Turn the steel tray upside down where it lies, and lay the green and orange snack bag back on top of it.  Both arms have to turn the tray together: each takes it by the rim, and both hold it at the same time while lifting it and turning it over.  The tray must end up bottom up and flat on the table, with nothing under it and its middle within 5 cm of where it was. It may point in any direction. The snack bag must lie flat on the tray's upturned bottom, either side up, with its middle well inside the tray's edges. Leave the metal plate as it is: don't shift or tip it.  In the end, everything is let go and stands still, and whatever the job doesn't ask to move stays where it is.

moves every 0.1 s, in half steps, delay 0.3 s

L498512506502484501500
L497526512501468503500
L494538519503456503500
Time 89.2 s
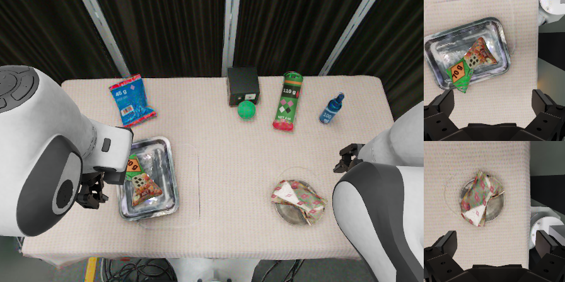C567 R567649282500600497496497400085e564562166 L444646288498600500493500400085e438564169

L495550522502450505500
L497556523502448505500
L499558523503446503500
L499558523503444503500
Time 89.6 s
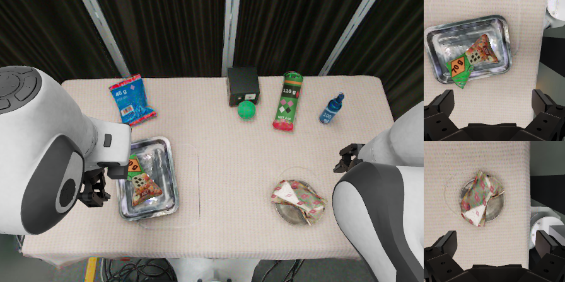C567 R567649282500600497496497400085e564562166 L443647289497600501507501400085e440563170

L499556523504444502500
L499556523504444502500
L499556523504444502500
L499556523504444502500
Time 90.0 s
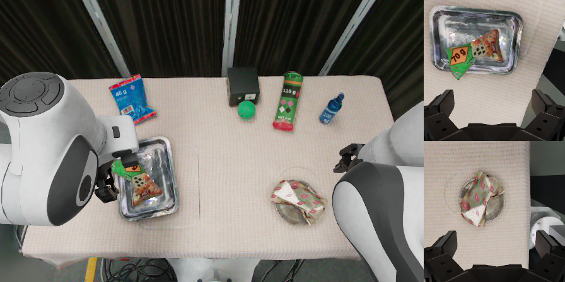C567 R567649282500600497496497400085e564562166 L442654293493600501533503405085e443561175

L499556523501444503500
L499556523501446503500
L499556523504446502500
L498556525504444502500
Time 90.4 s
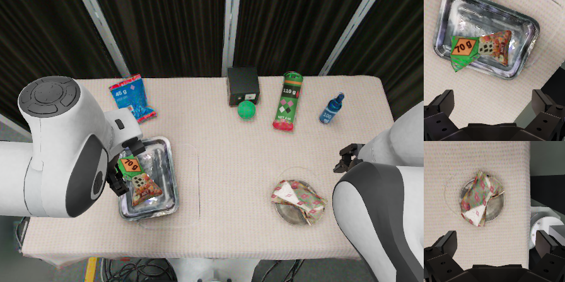C567 R567649282500600497496497400085e564562166 L441660296491600501557506418085e446559181

L498556525504444502500
L499554523504444502500
L500554526503446503500
L500552526503446503500
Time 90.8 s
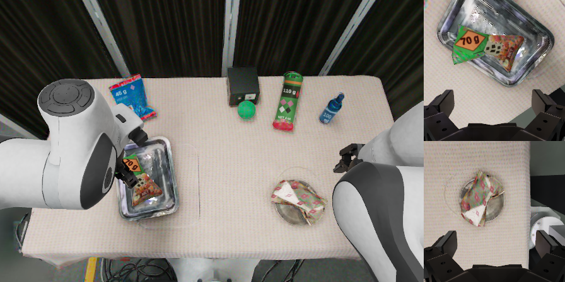C567 R567649282500600497496497400085e564562166 L440666299489599500577508436085e449557188

L499552530503446503500
L496552531503446503500
L493552532502446505500
L493552532502446505500
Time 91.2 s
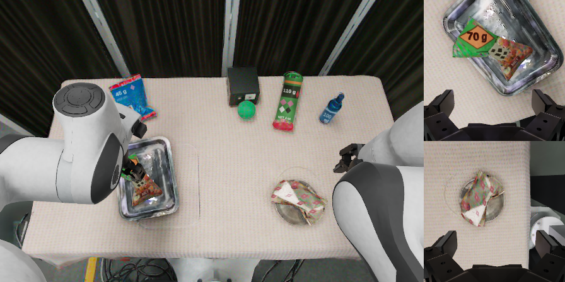C567 R567649282500600497496497400085e564562166 L440673301488599498591510460085e450556196

L495552533502446505500
L495552533502446505500
L495552533502448505500
L496554535503448503500
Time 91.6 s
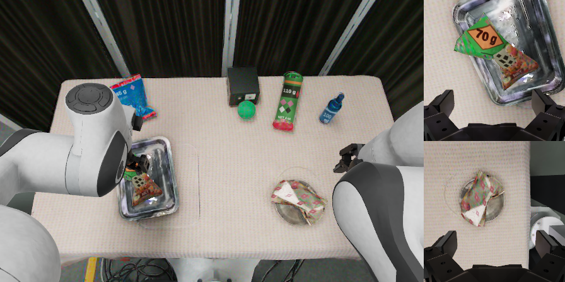C567 R567649282500600497496497400085e564562166 L439679303487599496598513486085e449556204

L497554533503448503500
L497554533503446503500
L497554533503446503500
L498552532503450503500
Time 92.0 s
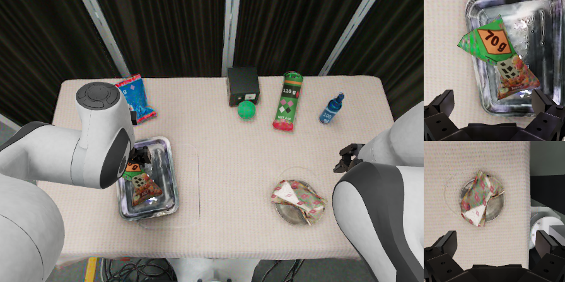C567 R567649282500600497496497400085e564562166 L438685307485599494598515513085e447556213

L500548530503456503500
L502544527502462501500
L502532522502474501500
L501528520502478501500
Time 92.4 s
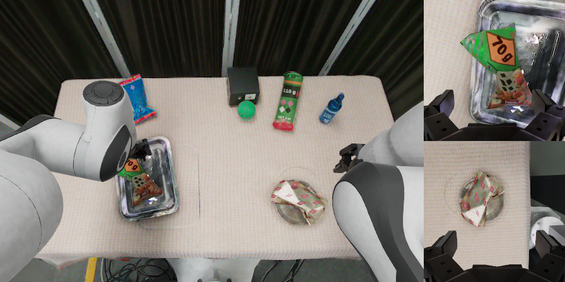C567 R567649282500600497496497400085e564562166 L437691309485598491591517538085e443557221

L499526519502480501500
L499526519503478503500
L497528518503478503500
L498528516502480501500
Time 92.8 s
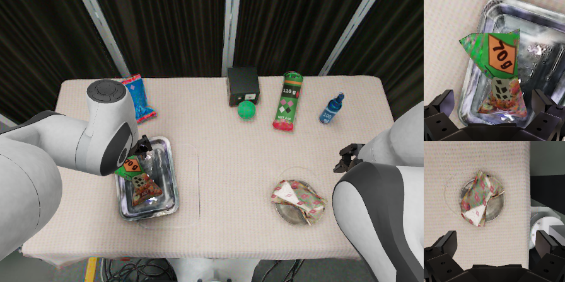C567 R567649282500600497496497400085e564562166 L437695311486598489584518551085e440558227

L498524514502486501500
L497520512502492501500
L497516512
L498512510
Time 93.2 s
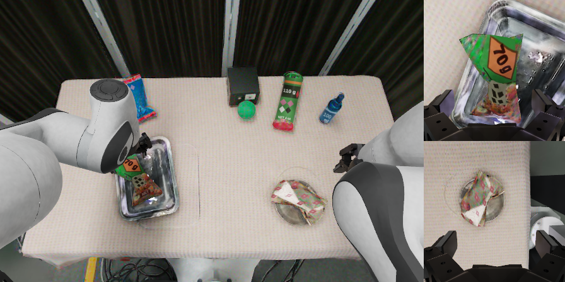C567 R567649282500600497496497400085e564562166 L437697313486598488579518559085e439559230

L497510507
L497510507
L497510507
L497510507
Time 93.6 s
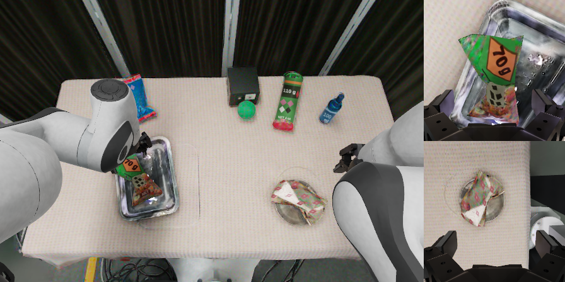C567 R567649282500600497496497400085e564562166 L437698313486598488577518561085e438559231

L497510507
L497510507
L498510506
L500508504
L501506503
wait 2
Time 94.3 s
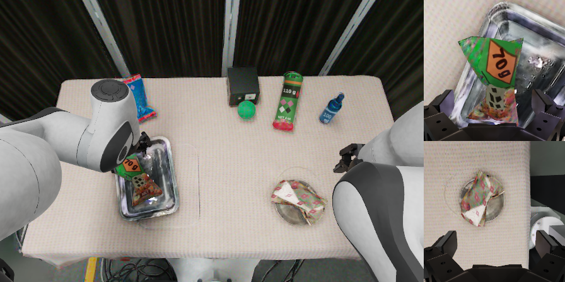C567 R567649282500600497496497400085e564562166 L437699314486598489577518561085e437559232

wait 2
L502524501500498500500
L503548499
L505568498
L508576497499496497500
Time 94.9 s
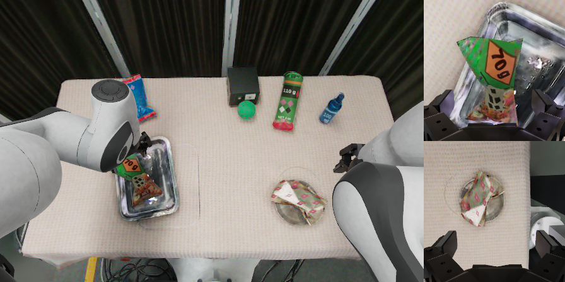C567 R567649282500600497496497400085e564562166 L437699314486598489577518561085e437560233

L510570496
L510558498
L508544501
L507532505
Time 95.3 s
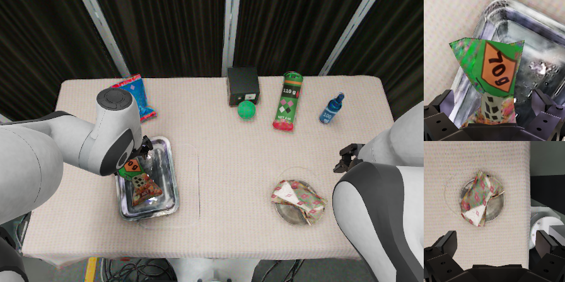C567 R567649282500600497496497400085e564562166 L437707314486598489576518562085e434562239

L504518506
L504514506
L503514503
L503516503
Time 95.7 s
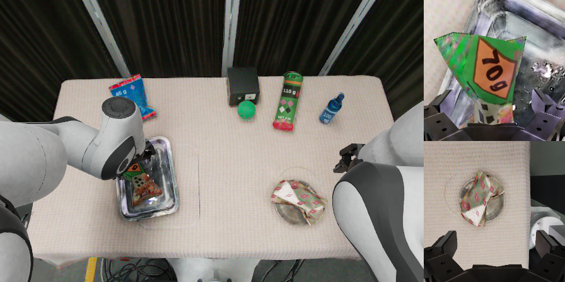C567 R567649282500600497496497400085e564562166 L437715313487598488576518563085e431565245

L504518502
L503518503
L503512503
L503506503
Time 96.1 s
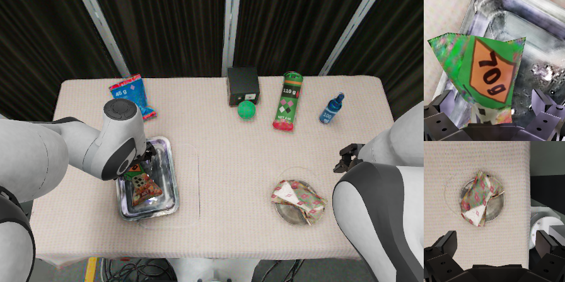C567 R567649282500600497496497400085e564562166 L437717313487598489576518563085e431567247

L503502503
L503498503
L503498503
L503498503
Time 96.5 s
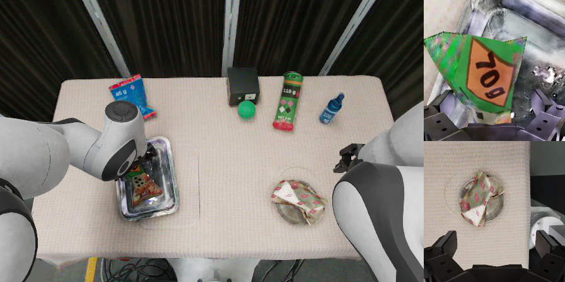C567 R567649282500600497496497400085e564562166 L438719313487598488576518563085e430568248

L503498503
L503498503
hold
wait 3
L499500497500500500460
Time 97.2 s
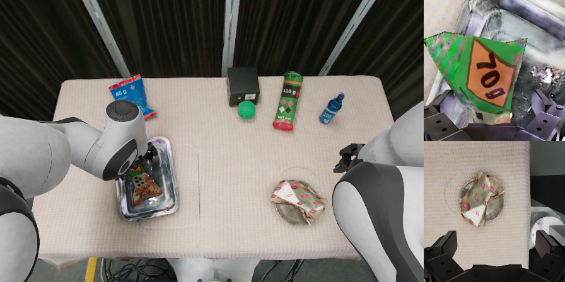C567 R567649282500600497496497400085e564562166 L438719314487598489576518563085e431568249

L499500497500500500460
L499500497500500500460
L501500498500500500460
L501500498500500500460
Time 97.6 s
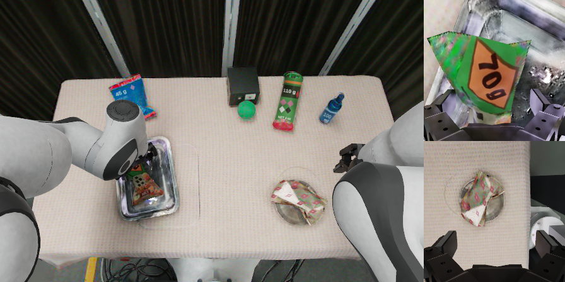C567 R567649282500600497496497400085e564562166 L438719314486598489576518563077e431568249

L500500496498500499460
L497502492497498501460
L495502491497498501460
L495502491497498501460
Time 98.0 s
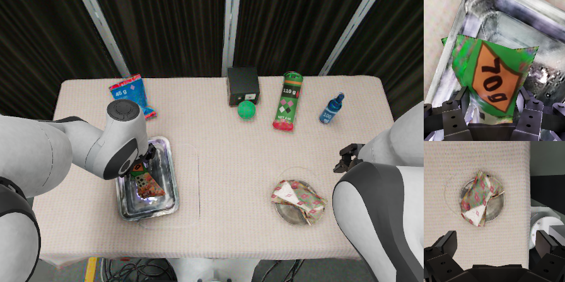C567 R567649282500600497496497400085e564562166 L438719315487599489576517563051e431568249

L495502491
L495502491
L495502491
L495502491
L503480493
L511458494
L525424497
L539392501498502499460
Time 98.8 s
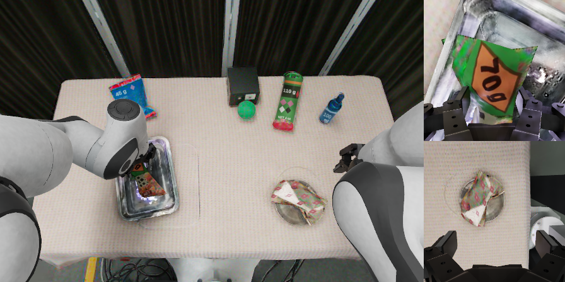C567 R567649282500600497496497400085e564562166 L438718315486599489576517563050e431567248

L540380503500504500460
L537380505500504500460
L524412499500504500460
L515444495
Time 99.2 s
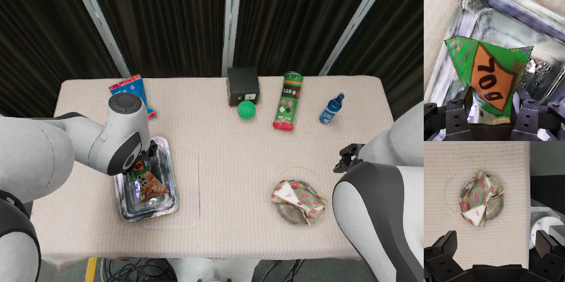C567 R567649282500600497496497400085e564562166 L442712315487598488574518565045e433565244

L509470493
L508486490
L508490490
L508488492
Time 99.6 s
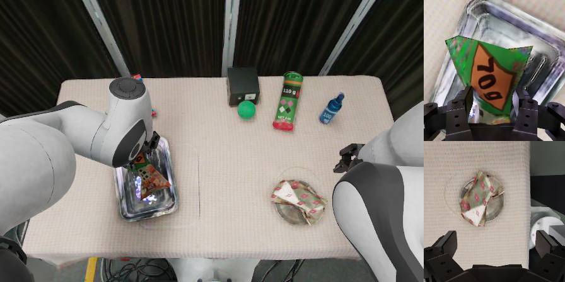C567 R567649282500600497496497400085e564562166 L444700317485598489574518565044e438561236

L507488494
L507488494
L507488494
L507488494
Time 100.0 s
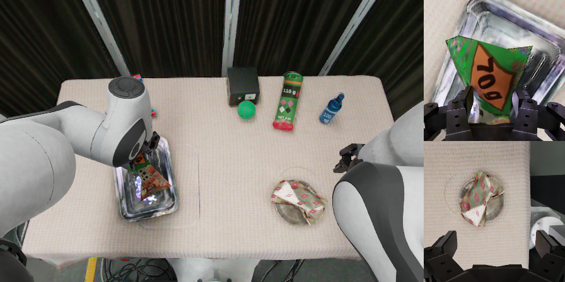C567 R567649282500600497496497400085e564562166 L445700316486598488574518564043e438561236

L507488494
L504488495
L500490496
L497494497
L495498496
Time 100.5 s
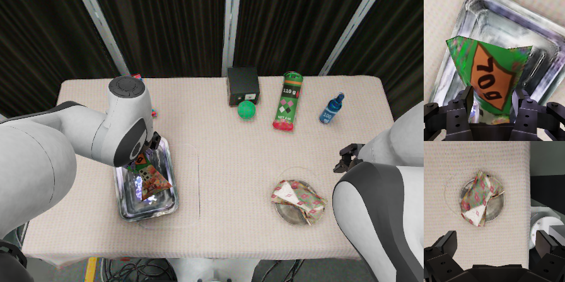C567 R567649282500600497496497400085e564562166 L445700316487598488575518564043e438561235

L497502497
L496504498
L496504498
L496504498
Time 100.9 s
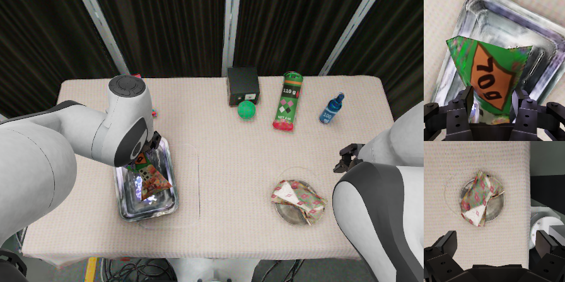C567 R567649282500600497496497400085e564562166 L446698316487598488575518563043e439560234

L496504498
L496504498
L498502499
L497502501
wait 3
R499500502500484500460 L510502513
R500502504500470500460 L519502523500502500490
R500502504500456500460 L536500543499504502490
R501504507502450501460 L550502562
R503504508502448501466 L563504578498504504490
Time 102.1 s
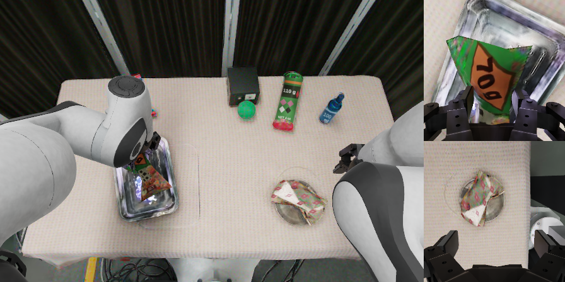C567 R567649282500600497499497400078e564563166 L446698315487598488575518563042e439560234

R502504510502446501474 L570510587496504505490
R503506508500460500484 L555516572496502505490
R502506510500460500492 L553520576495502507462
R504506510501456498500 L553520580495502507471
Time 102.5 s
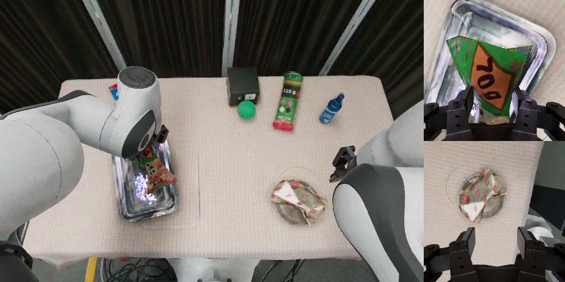C567 R566649282500600497522497402042e566562166 L452696321486598489577518561040e439561237

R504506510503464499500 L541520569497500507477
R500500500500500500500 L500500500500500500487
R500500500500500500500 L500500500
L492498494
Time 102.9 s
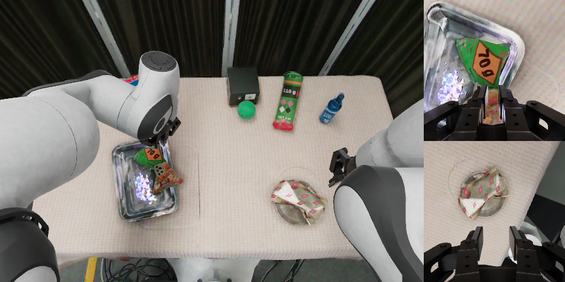C567 R566649282500600497540498409030e568562166 L460696329485598487579520558009e439565244

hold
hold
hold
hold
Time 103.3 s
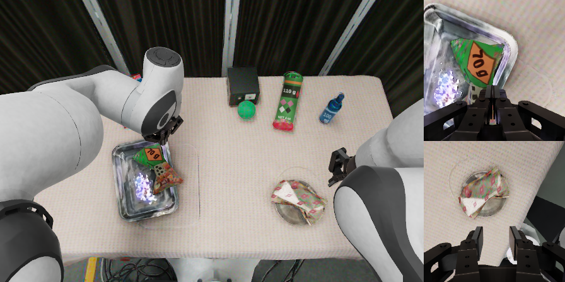C567 R566649282500600497542498409030e569562166 L461695330485598487579520558001e439566246

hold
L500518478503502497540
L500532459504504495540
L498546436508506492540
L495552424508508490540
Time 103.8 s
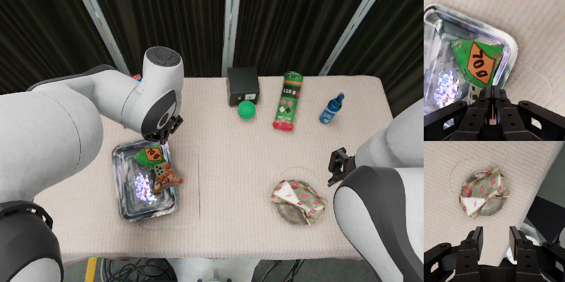C567 R566649282500600497542498409030e569562166 L461695330485598487579520558003e439565245

L492536440509506493540
L491534444509506493540
L492532451511506494540
L493528458509506495538
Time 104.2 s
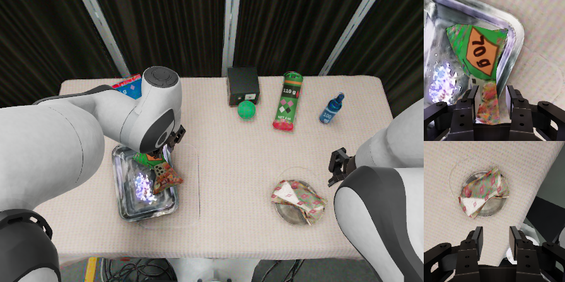C567 R566649282500600497542498409030e569562166 L462702322488599489581516556034e439564243

L494534467506504496529
L494534478505504498520
L494532489505504498512
L494526498504504500500
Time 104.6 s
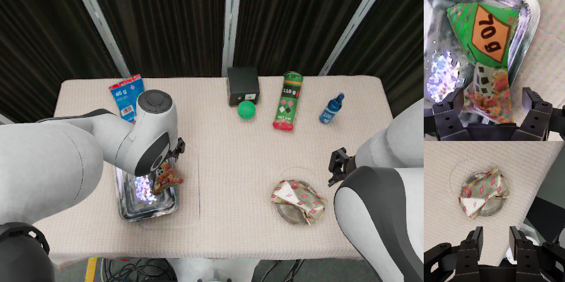C567 R566649282500600497542498409030e569562166 L462707314491599492583512555069e440563241

L498528504
L501528509
L504532510
L507536509
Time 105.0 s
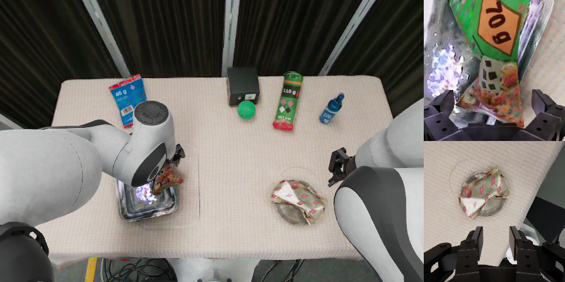C567 R566649282500600497542498409030e569562166 L460711311492599493583511555085e439563241

L509536510
L509536510
L508530512
L507524514
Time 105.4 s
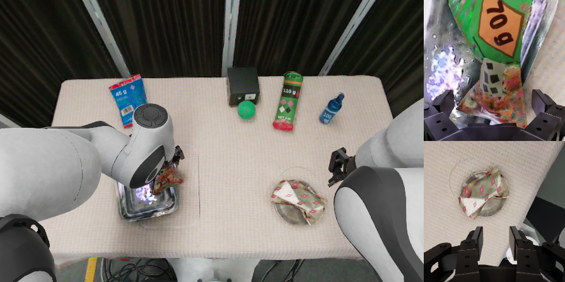C567 R566649282500600497542498409030e569562166 L460713311492599493584511554085e439564242

L507518514
L507516516
L507514516
L507514516
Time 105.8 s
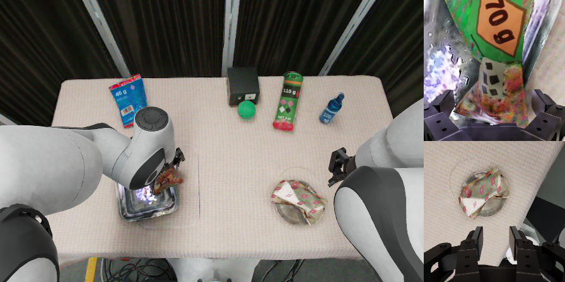C567 R566649282500600497542498409030e569562166 L460715310492599493584511554085e438565244

L507514516
L508514516
L508514516
L507514514
L505512513
L505510513
L505510513
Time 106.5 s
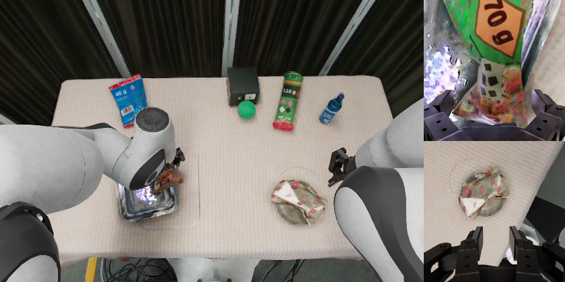C567 R566649282500600497542498409030e569562166 L460715310492599494584510554085e438565245

L505510513
L505510513
L505510513
L505510513
L504510510
L504508506
L503504503
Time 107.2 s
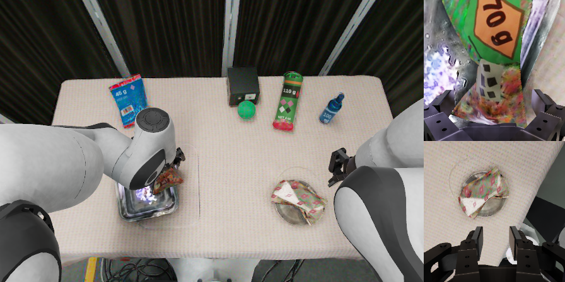C567 R566649282500600497542498409030e569562166 L460716311492599494584510554085e438565245

hold
hold
hold
hold
